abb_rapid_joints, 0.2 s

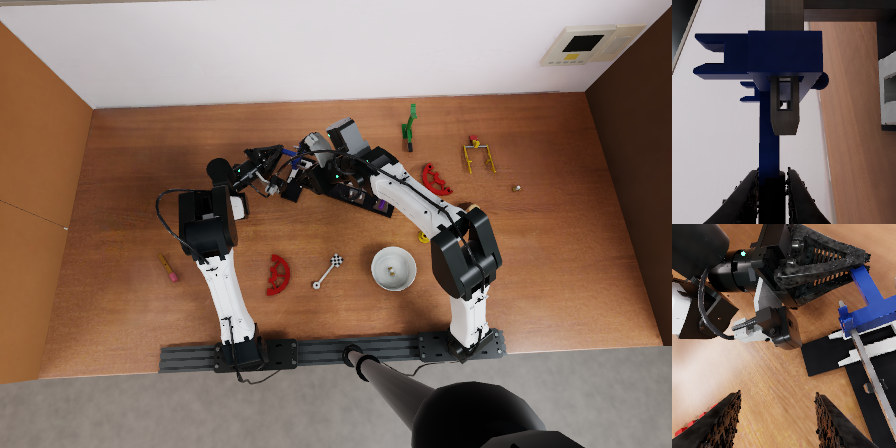R joints 32 120 95 -26 -31 1, 412 110 162, 19 72 -67, 72 -57 -41, 40. L joints 9 143 71 72 62 90, 534 183 93, 61 -79 0, 0 0 -100, 13. Camera 29 56 949, 31 -2 -95, -5 -100 0
T_ROB_R: MoveAbsJ [31.7,120.3,95.5,-26.0,-30.8,1.1], vmax, fine, tool0;
T_ROB_R: g_MoveTo 39.9;
T_ROB_L: MoveAbsJ [9.1,143.5,71.0,72.2,61.6,90.3], vmax, fine, tool0;
T_ROB_L: g_MoveTo 12.6;

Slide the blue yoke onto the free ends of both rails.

T_ROB_R: g_MoveTo 39.8;
T_ROB_L: MoveAbsJ [8.9,143.5,71.2,71.9,62.0,90.8], vmax, fine, tool0;
T_ROB_L: g_MoveTo 39.2;
